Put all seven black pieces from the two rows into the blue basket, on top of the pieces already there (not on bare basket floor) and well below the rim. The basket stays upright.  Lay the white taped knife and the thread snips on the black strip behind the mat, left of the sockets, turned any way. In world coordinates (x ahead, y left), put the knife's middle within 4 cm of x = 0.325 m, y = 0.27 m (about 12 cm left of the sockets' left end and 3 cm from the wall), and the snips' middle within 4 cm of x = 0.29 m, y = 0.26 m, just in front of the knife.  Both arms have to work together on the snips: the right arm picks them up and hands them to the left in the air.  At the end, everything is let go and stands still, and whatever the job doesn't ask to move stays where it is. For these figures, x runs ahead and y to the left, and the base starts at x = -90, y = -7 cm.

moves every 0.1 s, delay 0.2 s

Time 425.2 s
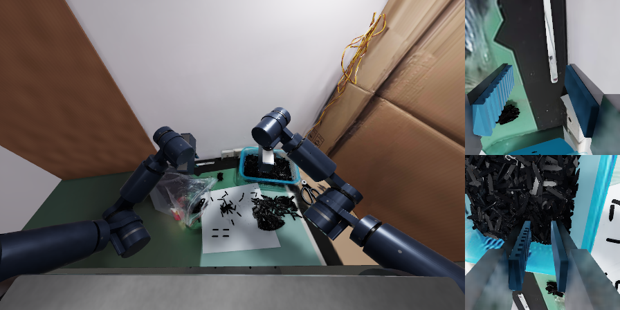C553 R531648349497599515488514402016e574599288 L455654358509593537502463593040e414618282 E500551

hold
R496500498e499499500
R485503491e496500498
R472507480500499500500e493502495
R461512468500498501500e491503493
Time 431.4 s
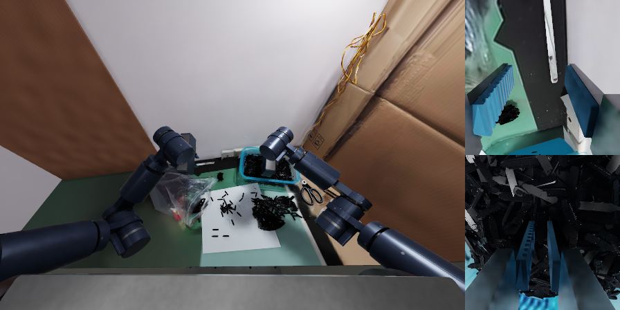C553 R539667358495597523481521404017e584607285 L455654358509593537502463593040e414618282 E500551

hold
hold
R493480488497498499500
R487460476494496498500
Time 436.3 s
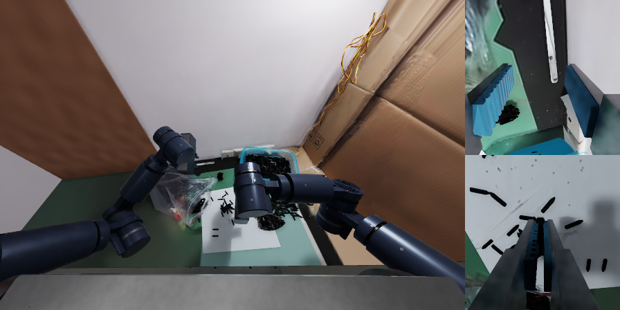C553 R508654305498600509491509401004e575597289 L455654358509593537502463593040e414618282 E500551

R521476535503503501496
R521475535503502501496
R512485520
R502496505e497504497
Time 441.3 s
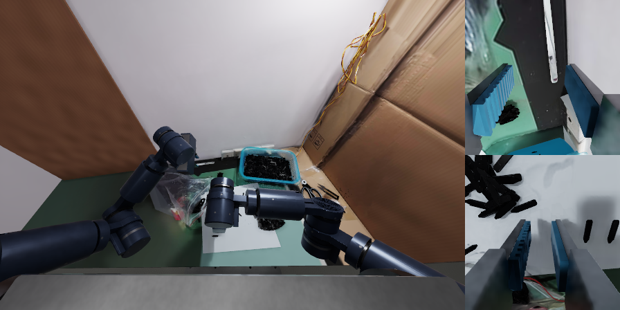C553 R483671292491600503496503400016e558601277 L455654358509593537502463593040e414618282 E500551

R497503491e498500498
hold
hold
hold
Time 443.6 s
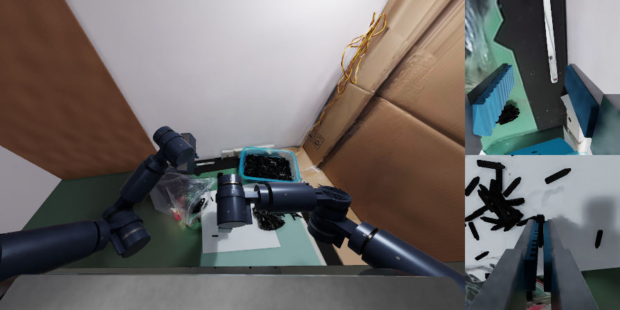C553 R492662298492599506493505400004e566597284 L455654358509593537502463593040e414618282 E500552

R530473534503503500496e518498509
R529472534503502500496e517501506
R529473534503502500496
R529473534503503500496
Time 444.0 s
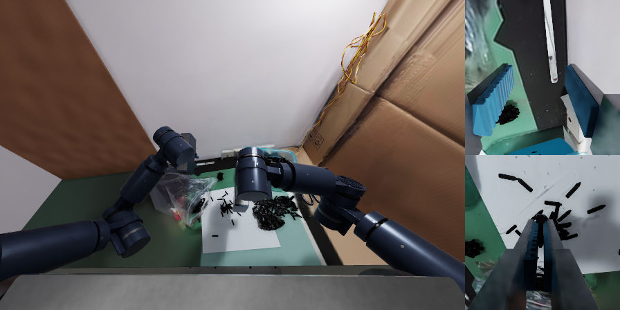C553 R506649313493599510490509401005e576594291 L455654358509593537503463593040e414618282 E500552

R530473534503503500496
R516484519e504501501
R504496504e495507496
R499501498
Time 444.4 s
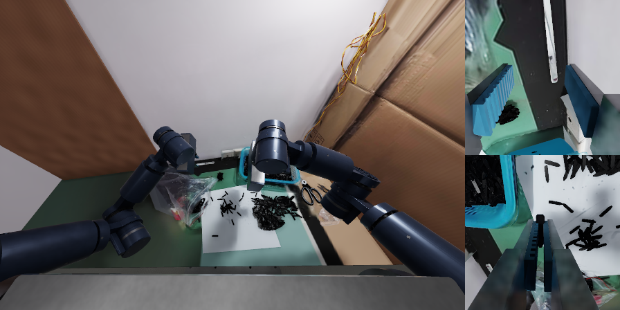C553 R518638326493599515487514402005e582591294 L455654358509593537503463593040e414618282 E500552

hold
hold
R500501506e500502499
R503507522501501503496e503509496
R510516540503503506496e507518493
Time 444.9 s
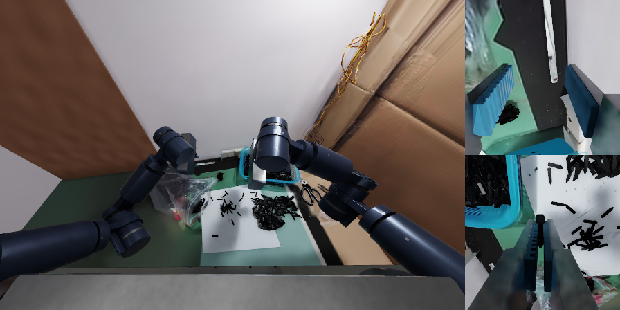C553 R518639327493599514487513402005e582594293 L455654358509593537503463593040e414618282 E500552

R522526551504505505496e509524489
R536537554504505502496e509526486
R548546548504504498496e509527484
R553549536503503495496e508524484
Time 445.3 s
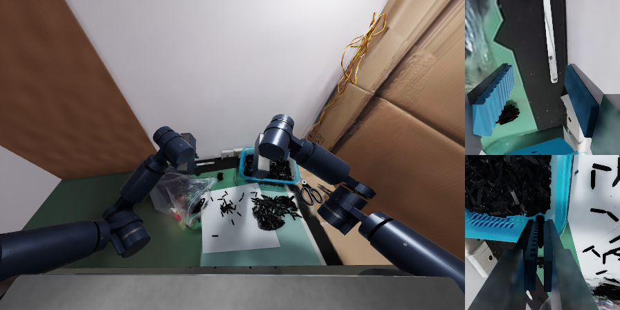C553 R525647344487597520482517403004e584600290 L455654358509593537503463593040e414618282 E500552

R547543522501501495496e507519487
R531528511500500496496e504512491
R512511503e501504497
R502501500
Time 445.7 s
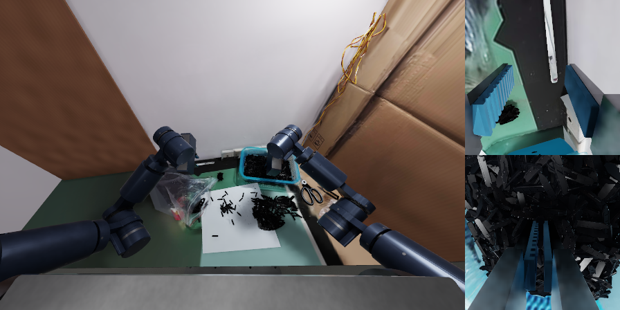C553 R547667358495597523481522404005e587609284 L455654358509593537503463593040e414618282 E500552

hold
hold
hold
R500500500500500500514
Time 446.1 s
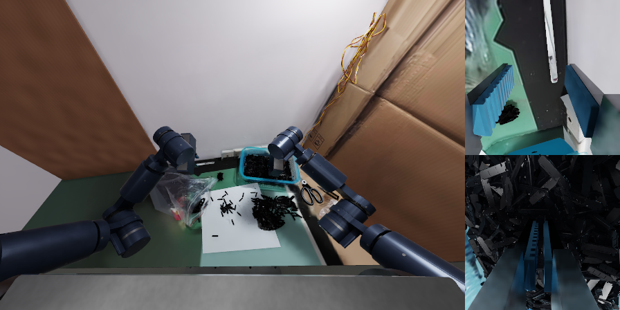C553 R547667358495597523481522404005e588610283 L455654358509593537503463593040e414618282 E500552

R500500500500500500512
R500500500500500500505
hold
hold
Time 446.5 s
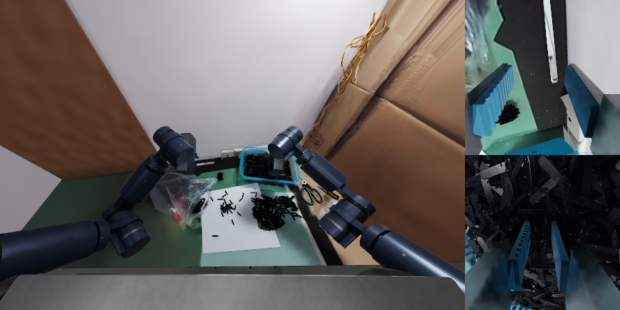C553 R547667358495597523481522404017e587610284 L455654358509593537503463593040e414618282 E500552

hold
R491480489497498499500
R483460478495497499500
R477457473495496499500
R475460470494496498500
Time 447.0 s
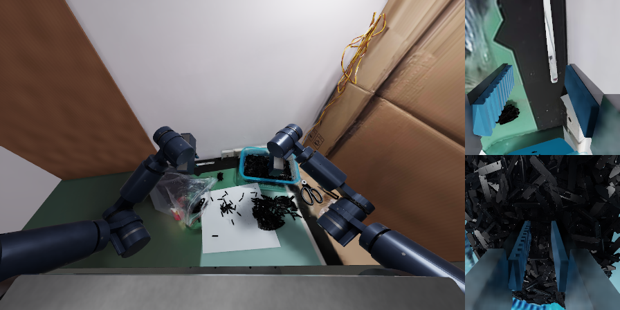C553 R545662355496598520483519403016e586608285 L455654358509593537502463593040e414618282 E500552

R485478483497498499500
R496495496
hold
hold
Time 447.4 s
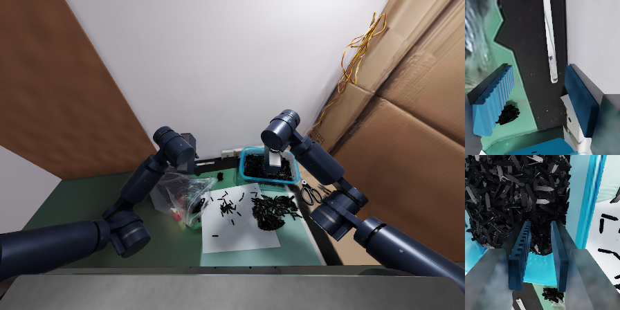C553 R537649346496599515488514402016e579603287 L455654358509593537502463593040e414618282 E500552

hold
R495501498e498499500
R480504491500499500500e493499498
R461509479500497501500e488499495
R446514466500496502500e484500493
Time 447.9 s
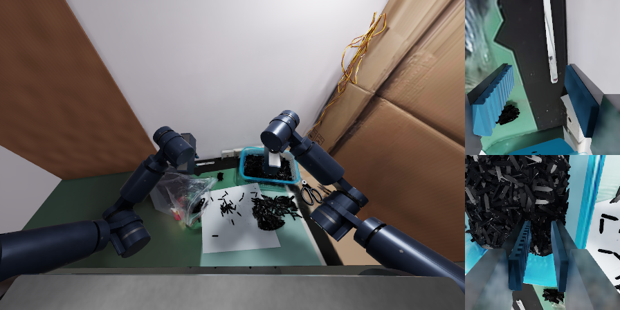C553 R535649346497599515487514402016e579603287 L455654358509593537503463593040e414618282 E500552

R437518453499496502500e479500490
R433522441498495502500e476500488
R435525430497495502500e475499486
R442527422495496501500e475499485
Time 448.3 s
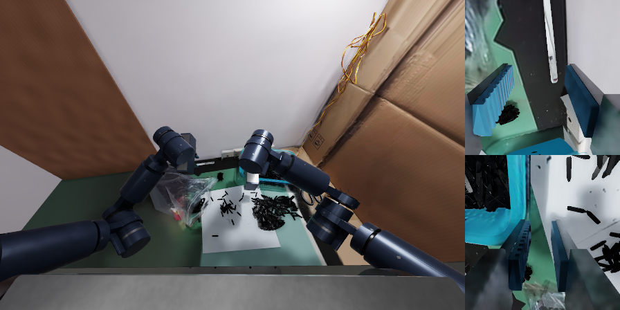C553 R507657326493599513492513401016e570603283 L455654358509593537502463593040e414618282 E500552

R452527420494497501500e475499484
R464525425494498500500e479499485
R475521434495498499500e481498486
R484516450496498499500e486499489
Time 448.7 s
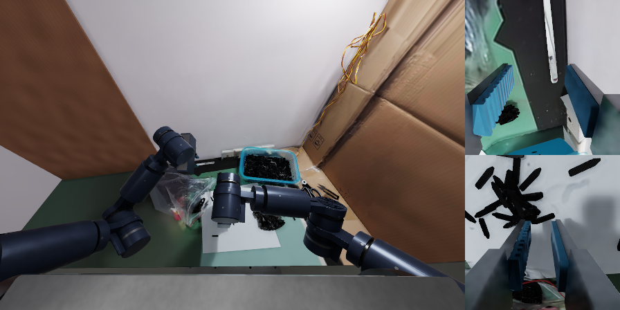C553 R485669293491599505496505400016e560603277 L455654358509593537502463593040e414618282 E500552

R492509471e492499494
R497503489e497499498
R499501498
hold
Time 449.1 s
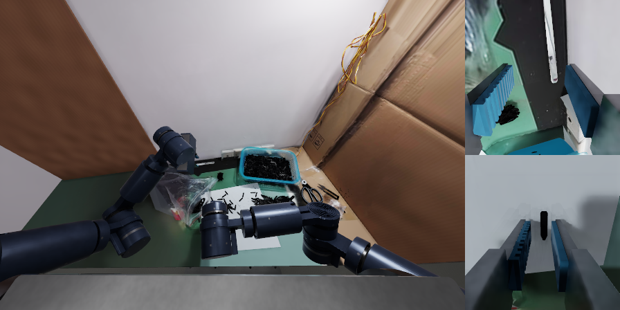C553 R480673279492600501497501400016e556602274 L455654358509593537502463593040e414618282 E500552

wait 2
R500504500
R500508499
R500507499
R500505500
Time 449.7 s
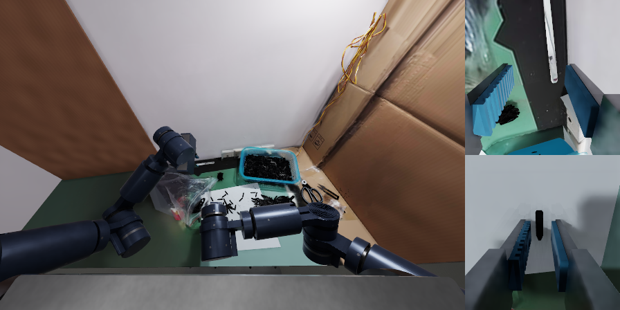C553 R479675278491600501497501400016e556602274 L455654358509593537502463593040e414618282 E500552

R500503501
Re500496503
R500500500500500500484e500496503
R500500501500500500484
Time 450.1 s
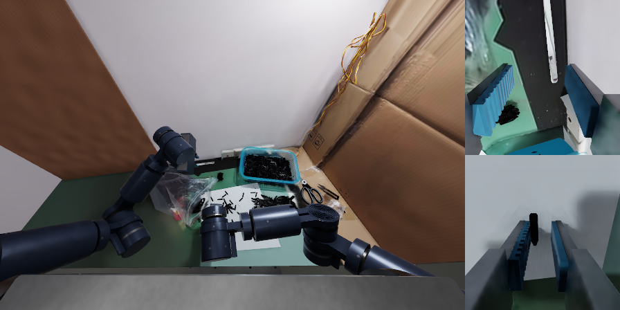C553 R479676278491600501497500400016e555603273 L455654358509593537503463593040e414618282 E500552

R500500500
hold
hold
R512482513501501500496
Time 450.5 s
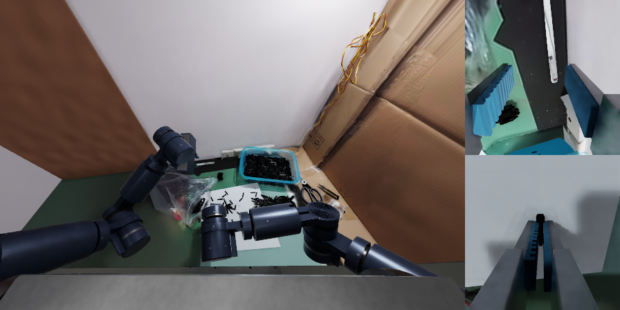C553 R479676278491600500497500400004e557602276 L455654358509593537502463593040e414618282 E500552

R523464525503502500496
R529465533503503500496
R531470535503502500496
R534471537503502499496
R533471537503502499496
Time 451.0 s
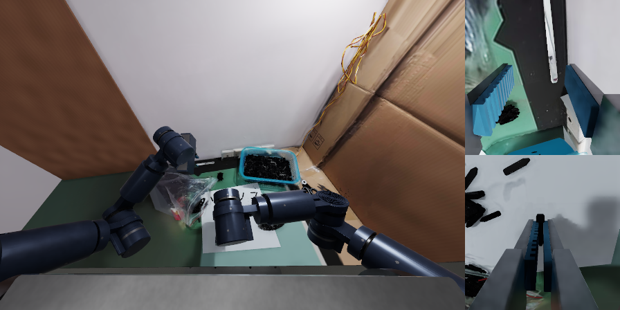C553 R491662290492600505494505400004e566599283 L455654358509593537503463593040e414618282 E500552

R533471537503503500496e523498512
R533471536503503500496e522500509
R533470536503503500496
R533470536503502500496
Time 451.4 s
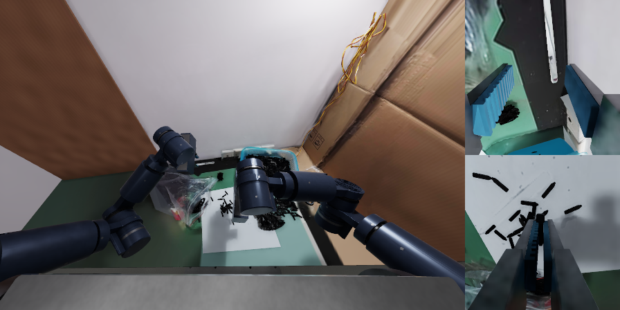C553 R504651304492599508491508401004e575596289 L455654358509593537503463593040e414618282 E500552

R533471536503502500496e517495507
R533470536503503500496e513498505
R518483519
R504497504
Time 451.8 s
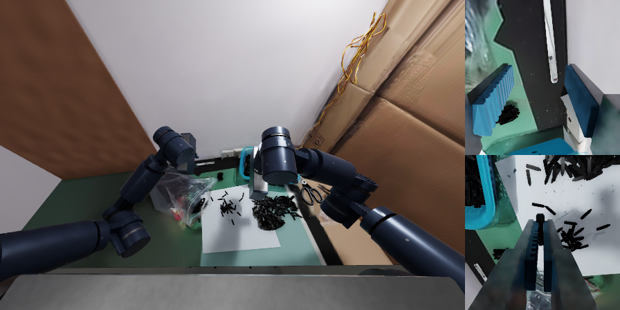C553 R520636320493599513488512402004e583594293 L455654358509593537503463593040e414618282 E500552

hold
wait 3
R501502506500500501496e502502499
R504510522501501503496e506509497
R512521540502503505496e512518493
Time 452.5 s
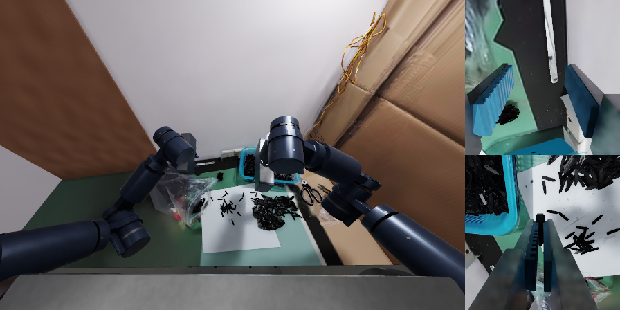C553 R522635323493599515487514402004e585594293 L455654358509593537503463593040e414618282 E500552

R526533553502505505496e516524489
R541544557503505502496e518527486
R554550553505504498496e519526484
R559551541504503496496e518524484
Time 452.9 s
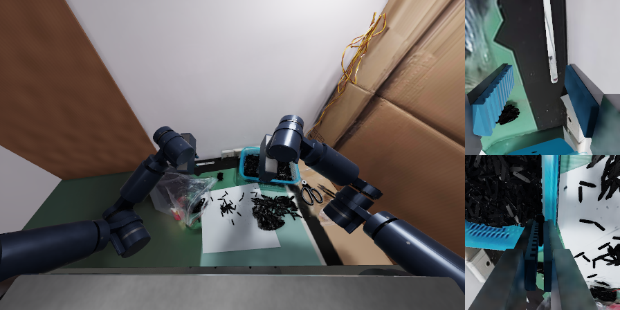C553 R533649344488597519482516403004e591602289 L455654358509593537503463593040e414618282 E500552

R554544528502502495496e514518486
R536528515501501496496e508511492
R514510505e503504497
R503501500
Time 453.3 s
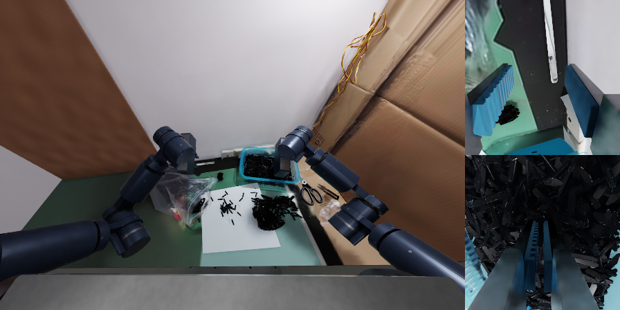C553 R554666356494597523481521404005e597610284 L455654358509593537503463593040e414618282 E500552

hold
hold
hold
R500500500500500500514
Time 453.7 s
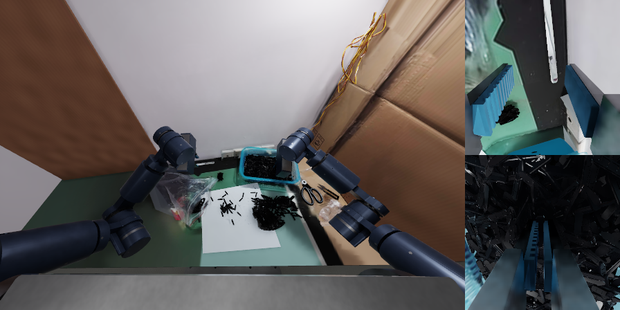C553 R555667357494597523481522404005e597611283 L455654358509593537503463593040e414618282 E500552

R500500500500500500512
R500500500500500500505
hold
hold
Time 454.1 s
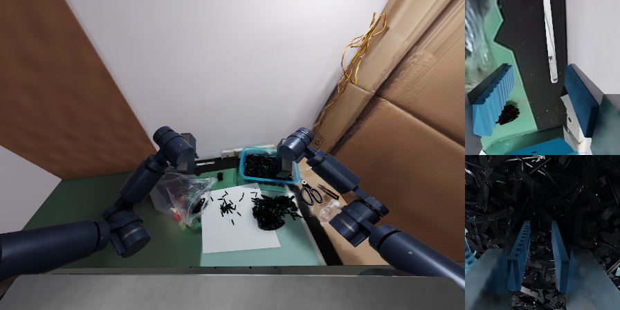C553 R555667357494597523481522404017e597611283 L455654358509593537503463593040e414618282 E500552

hold
R510483494496505496500
R520465488493509493500
R527464484493509494508
R533470480493509494508
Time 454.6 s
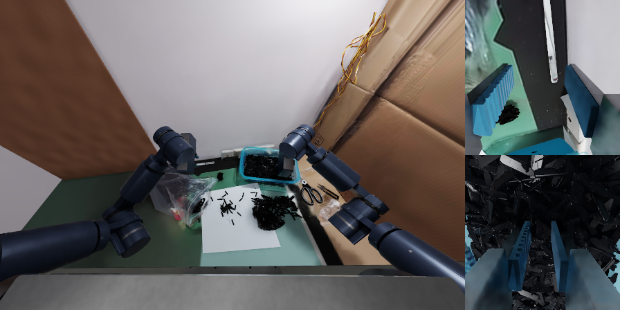C553 R561660354502598518475518405016e597608285 L455654358509593537503463593040e414618282 E500552

R535473478493510493509
R535474478493510493507
R536474478493509494508
R536474478493509494507
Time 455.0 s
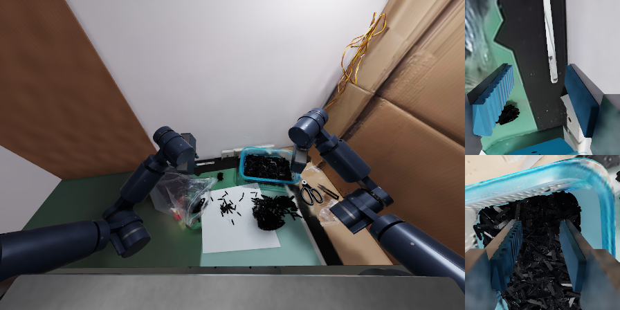C553 R575648344513599506462510408031e599604289 L455654358509593537503463593040e414618282 E500552

R520486488496506496500
R504497498
hold
hold
